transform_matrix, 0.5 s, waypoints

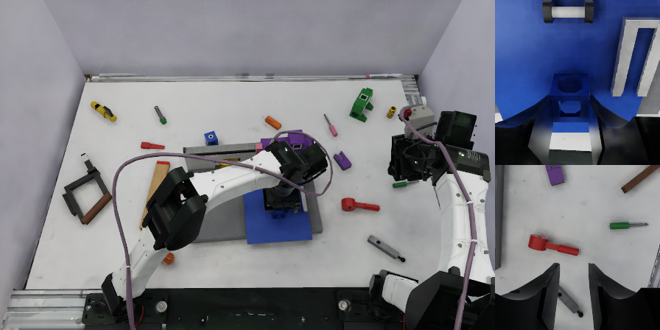R 278 -349 200, 63 13 -77, 19 -98 -1, 30. L 239 -73 67, 25 3 -97, 7 -100 -1, 34. Camera -168 9 954, 52 0 -86, -1 -100 0
right matrix: 0.755 0.193 0.627 0.278 0.141 -0.981 0.132 -0.349 0.640 -0.011 -0.768 0.200; gripper: 0.030
left matrix: 0.965 0.069 0.253 0.239 0.063 -0.998 0.029 -0.073 0.255 -0.012 -0.967 0.067; gripper: 0.034

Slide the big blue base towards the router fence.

right matrix: 0.756 0.193 0.626 0.278 0.141 -0.981 0.132 -0.349 0.639 -0.011 -0.769 0.200
left matrix: 0.963 0.070 0.260 0.240 0.066 -0.998 0.021 -0.073 0.261 -0.003 -0.965 0.053; gripper: 0.000
